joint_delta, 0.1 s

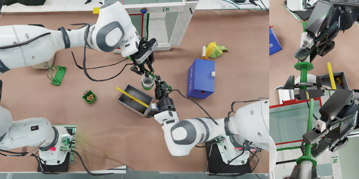R joints -53 2 143 -149 -100 97 68, 258 -73 309, 98 20 -5, 8 -17 98, 18. L joints 13 13 -67 -112 -27 124 91, 288 -27 324, -37 -45 -81, -77 64 0, 32. Camera -50 34 1037, 33 1 -94, -1 -100 -1

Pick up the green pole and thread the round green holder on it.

R500500500500500500500482 L472522512507528514481468
